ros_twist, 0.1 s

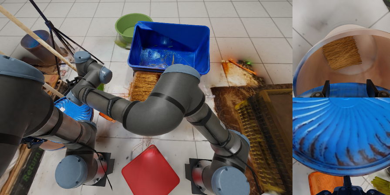R 392 410 310, -29 23 -93, 64 77 -1, 0. L 141 617 310, 19 -18 -96, 64 77 -1, 61. Camera 71 -3 1015, 44 5 -89, 6 -100 -3

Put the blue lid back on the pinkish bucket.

right_twist: {linear: {x: -0.012, y: 0.037, z: 0.001}, angular: {x: 0.00, y: 0.00, z: 0.00}}
right_gripper: {position: 0.000}
left_twist: {linear: {x: -0.018, y: 0.028, z: -0.003}, angular: {x: 0.00, y: 0.00, z: 0.00}}
left_gripper: {position: 0.060}
